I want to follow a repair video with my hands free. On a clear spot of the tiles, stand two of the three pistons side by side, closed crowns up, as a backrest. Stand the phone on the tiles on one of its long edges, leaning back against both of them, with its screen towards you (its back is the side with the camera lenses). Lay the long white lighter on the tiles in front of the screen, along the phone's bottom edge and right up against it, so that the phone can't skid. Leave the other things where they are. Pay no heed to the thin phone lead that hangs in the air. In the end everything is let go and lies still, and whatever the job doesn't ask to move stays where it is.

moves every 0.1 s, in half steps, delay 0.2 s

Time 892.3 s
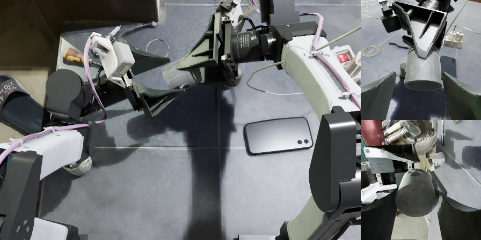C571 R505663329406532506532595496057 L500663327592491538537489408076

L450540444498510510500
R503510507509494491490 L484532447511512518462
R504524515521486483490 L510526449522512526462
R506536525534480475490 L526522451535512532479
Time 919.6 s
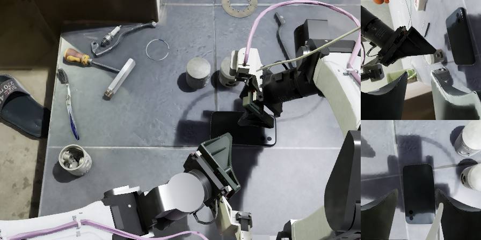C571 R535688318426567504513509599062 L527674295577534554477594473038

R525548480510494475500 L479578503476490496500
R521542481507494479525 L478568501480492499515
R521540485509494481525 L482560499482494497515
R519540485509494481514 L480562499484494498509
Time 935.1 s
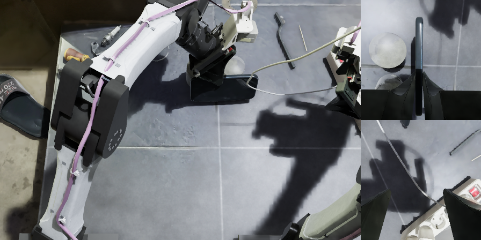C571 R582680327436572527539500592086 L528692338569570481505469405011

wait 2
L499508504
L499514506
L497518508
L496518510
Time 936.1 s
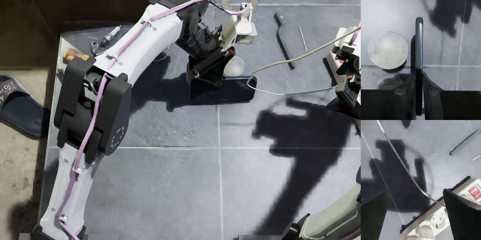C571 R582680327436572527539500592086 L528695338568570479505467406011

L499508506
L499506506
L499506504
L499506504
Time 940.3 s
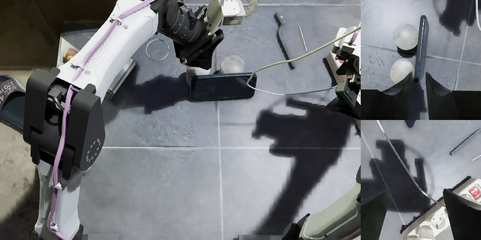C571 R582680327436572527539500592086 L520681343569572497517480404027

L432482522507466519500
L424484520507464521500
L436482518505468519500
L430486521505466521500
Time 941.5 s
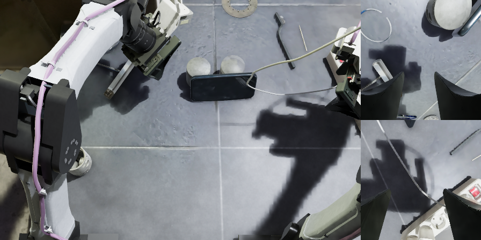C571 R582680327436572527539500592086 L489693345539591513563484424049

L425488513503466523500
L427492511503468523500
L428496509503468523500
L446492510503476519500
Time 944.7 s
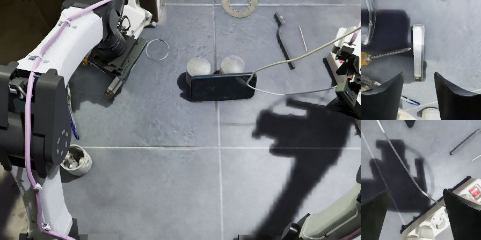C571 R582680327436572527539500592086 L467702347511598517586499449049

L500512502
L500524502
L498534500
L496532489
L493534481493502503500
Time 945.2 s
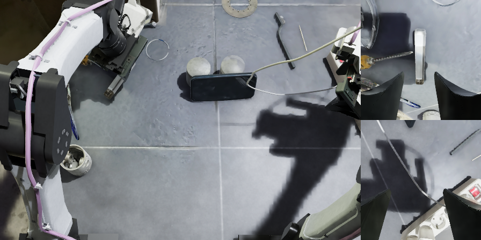C571 R582680327436572527539500592086 L467702349512597520586500449049

L493536479493502503500
L494540477491502503500
L494542475491502503500
L494542475491502503500
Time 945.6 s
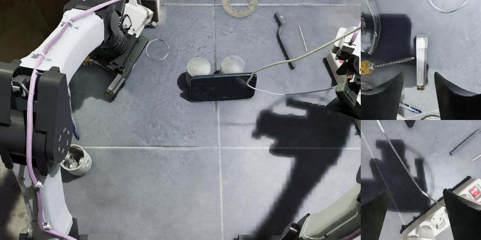C571 R582680327436572527539500592086 L468704351512597522586501449049

L494540475491502503500
L494534475489502502500
L494528475489502502500
L494524477491502503500
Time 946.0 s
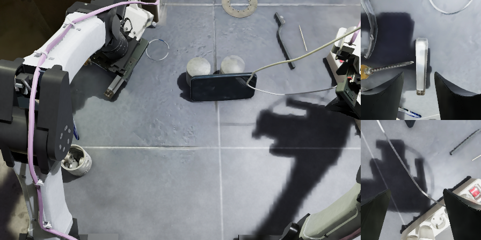C571 R582680327436572527539500592086 L468707351512597522586501449049

L494520477491502503500
L494520477493502503500
L494520477493502503500
L495516481493502503500
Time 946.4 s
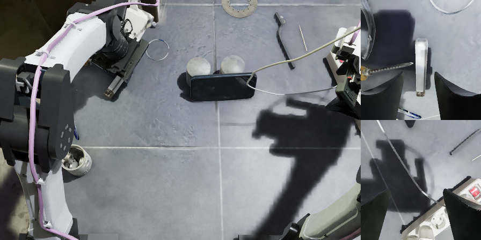C571 R582680327436572527539500592086 L467708350512597521586500449049

L497508491
L497504495
L499504496
L499502496
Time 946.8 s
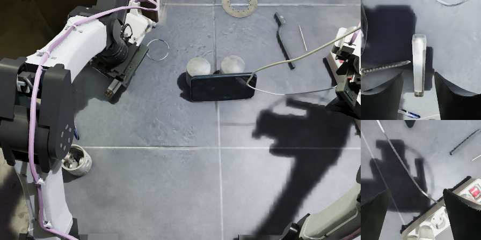C571 R582680327436572527539500592086 L467710348511598518586500449049

hold
hold
L500502498500500500460
L500502498500500500460
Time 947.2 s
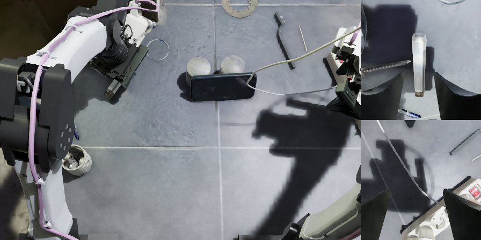C571 R582680327436572527539500592086 L467710348511598518586500448049

L500500500500500500475
L502498502500500498492
L502498502500500498493
L502498502500500498493
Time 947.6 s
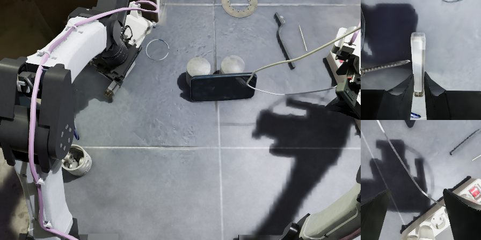C571 R582680327436572527539500592086 L467711347511598518585500448015

L502480511504500499490
L505462519509500497490
L512416514509510497490
L521372509509522497490
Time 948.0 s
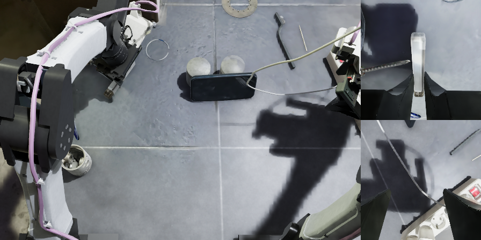C571 R582680327436572527539500592086 L467711347511598518585500448015

L538338514513532496490
L536360528521526493490
L551354520524532492490
L578366494515538492490
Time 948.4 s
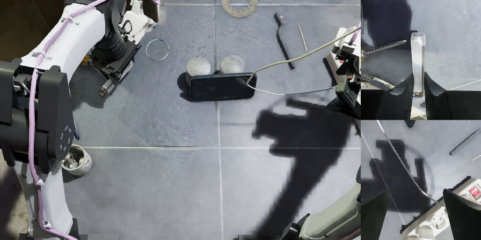C571 R582680327436572527539500592086 L466702343509599508582497443015

L608368483514546490490
L620392484518542489490
L612420483516536486490
L596440479512528490490
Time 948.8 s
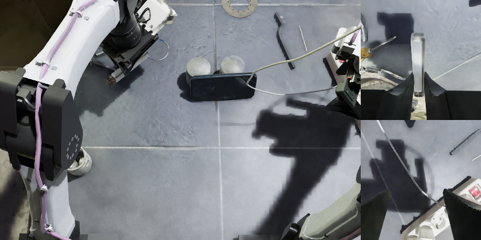C571 R582680327436572527539500592086 L477685342511599508568499427015

L573448485510520489490
L577456486510518489490
L584466483507520491490
L595472476506522491490
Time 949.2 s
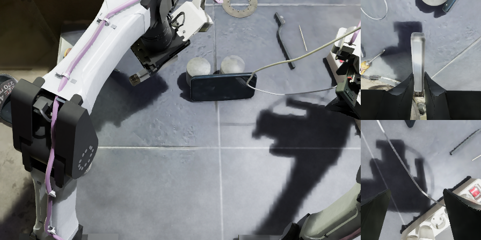C571 R582680327436572527539500592086 L491680338514599509556500417015

L580478482503518492490
L576488480503518492490
L580494480503520492490
L593496476503524492490
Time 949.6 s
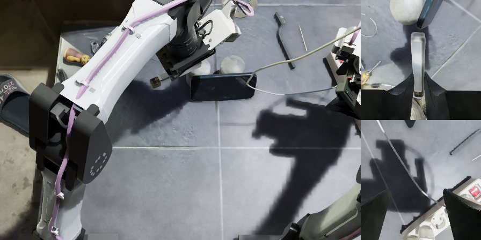C571 R582680327436572527539500592086 L502678334515598508546500411015

L582492482504520490490
L574506483503520492490
L571518485504524490490
L577530486504528490490
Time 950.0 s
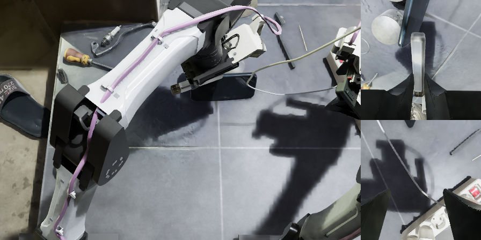C571 R582680327436572527539500592086 L513681330516599506536500407015

L566524482501524492490
L549540481499524494490
L540556488499522494490
L531568485497524495490
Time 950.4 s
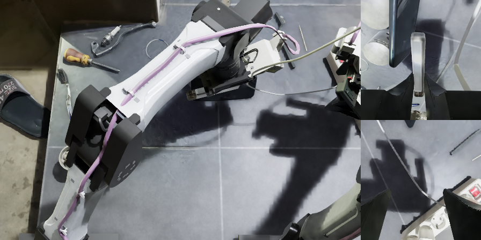C571 R582680327436572527539500592086 L522686329518598506525501403015

L525562480494522497490
L523552483494520497490
L524540490497516495490
L521534493497514495490
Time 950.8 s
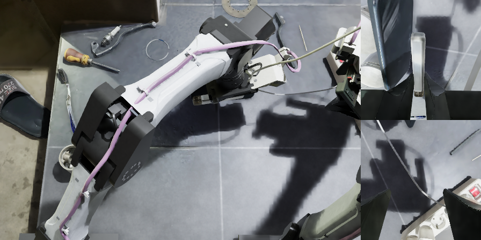C571 R582680327436572527539500592086 L525697328519598504516501401015

L520530491497512495490
L518526491497510495490
L518522489497508495490
L518518489497508495490
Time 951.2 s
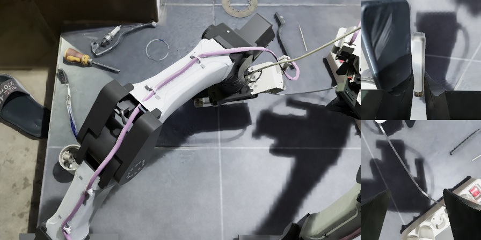C571 R582680327436572527539500592086 L526703329519598503511501401015

L518518489497508495490
L518518489497508495490
L518518489497508495490
L518512489497506495490
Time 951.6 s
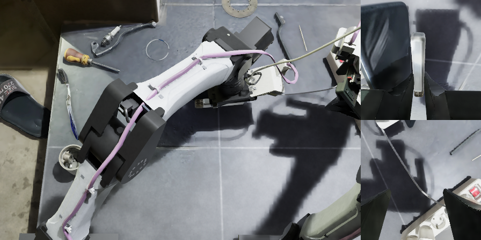C571 R582680327436572527539500592086 L527706329519598503509502400015

L516506488497506495490
L516502486497504495490
L516502486497504495490
L516502486497504495490
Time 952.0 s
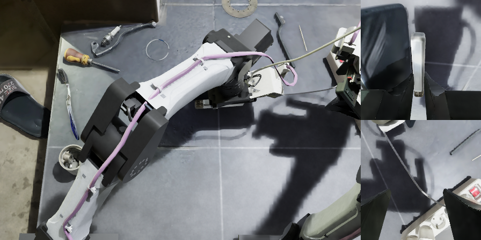C571 R582680327436572527539500592086 L527707330519598503507502400015

L516502488497504495490
L514500490
L509500493
L504500499
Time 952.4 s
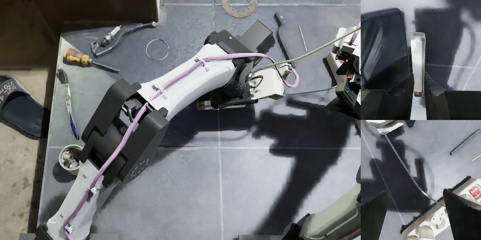C571 R582680327436572527539500592086 L528707329520598502506501400015

hold
hold
hold
L502506502
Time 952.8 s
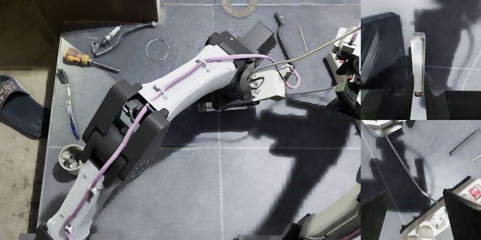C571 R582680327436572527539500592086 L529708328521598501506500400015

L503512505500502502490
L501518504
L503518505
L507504507
L507500507
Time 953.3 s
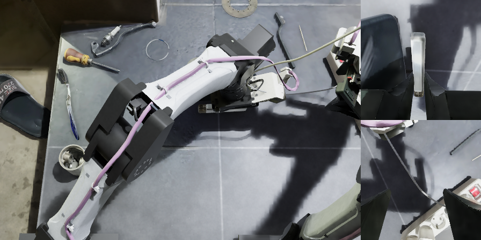C571 R582680327436572527539500592086 L529710328520598500505499400015

L507500507504502501514
L505500507504502501512
L505500507504502501509
L505496507
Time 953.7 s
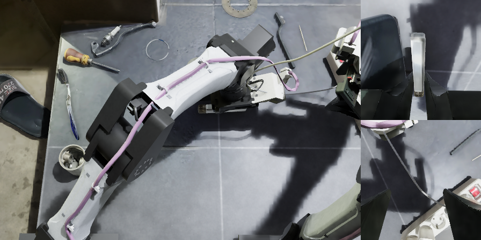C571 R582680327436572527539500592086 L529711328520598499505498400021

L505492509
L503492509
L512466516507498495500
L519440523509498491500
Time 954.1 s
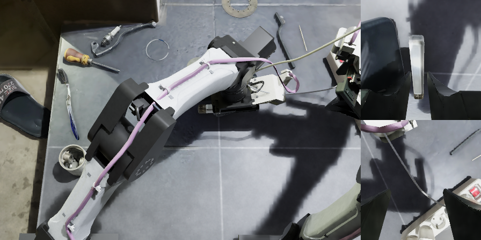C571 R582680327436572527539500592086 L529711328520598499504499400026

L505432505502498498500
L486436484495498507500
L481462452492498511500
L486482435494498509500
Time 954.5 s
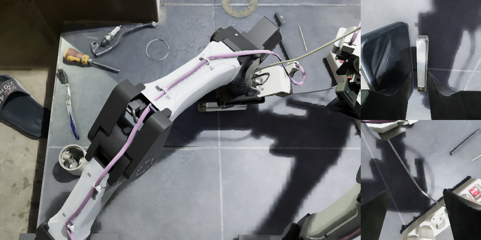C571 R582680327436572527539500592086 L531705329521598501504501400026

L481492418493498509500
L490512436498496502500
L504522464505492495500
L501518480505492495500
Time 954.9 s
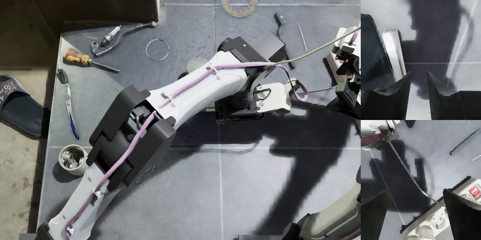C571 R582680327436572527539500592086 L529707319514599495501495400026

L501506494505492495500
L508496513507492491500
L507494521507494493500
L497492522503494496500
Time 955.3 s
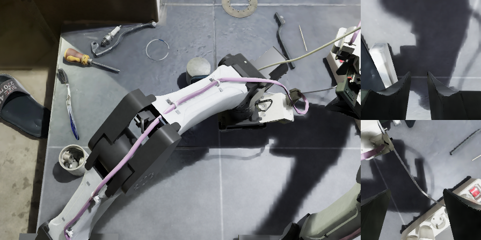C571 R582680327436572527539500592086 L533712318518598499502499400026

L493494519
L494492523
L492496527
L487498528
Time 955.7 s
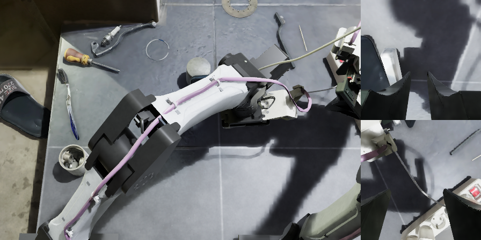C571 R582680327436572527539500592086 L534711320521598501502501400026

L484500524
L482500522
L480498521495498503500
L481498519495498503500
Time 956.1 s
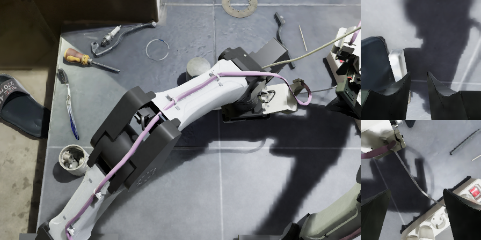C571 R582680327436572527539500592086 L535711323522598503502502400026

L483500516
L487500508
L487498506
L489498504
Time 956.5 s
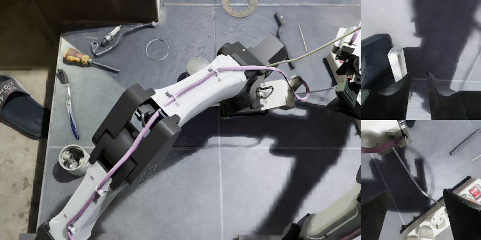C571 R582680327436572527539500592086 L534711325521598502502501400026

L489498506
L491500505
L493500503
hold
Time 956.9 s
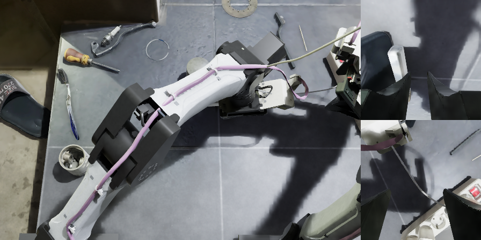C571 R582680327436572527539500592086 L533711326520598501503501400026

hold
hold
L498478488
L500456476
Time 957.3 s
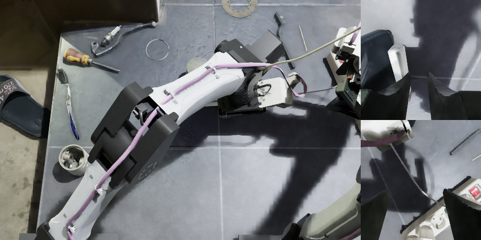C571 R582680327436572527539500592086 L533711326520598501503500400026

L504408474
L511360480505498497500
L521320493512498490540
L530354501517498484540
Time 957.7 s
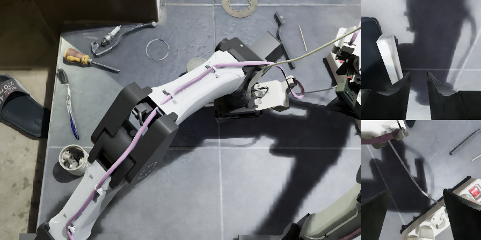C571 R582680327436572527539500592086 L529708322514599495503494400026

L527356494515498484540
L516400488509498491521
L519434493509498491513
L514472490505498495500
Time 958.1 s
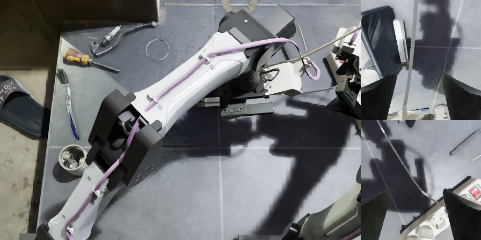C571 R582680327436572527539500592086 L530689323517599497504497400074

L510480487
L510482487
L510482487
L508482489
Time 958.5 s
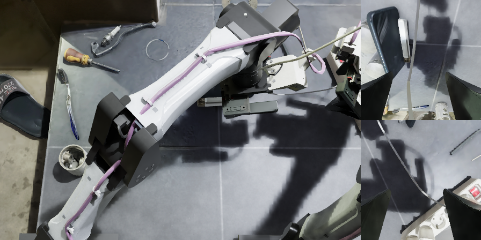C571 R582680327436572527539500592086 L531683323519598499504498400086

L505482493
L500484498
L500484502
L498486502
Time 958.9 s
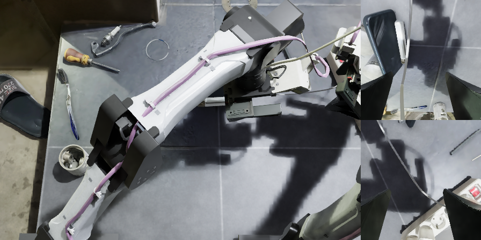C571 R582680327436572527539500592086 L532683321519598499504498400086

L500492502
hold
hold
hold
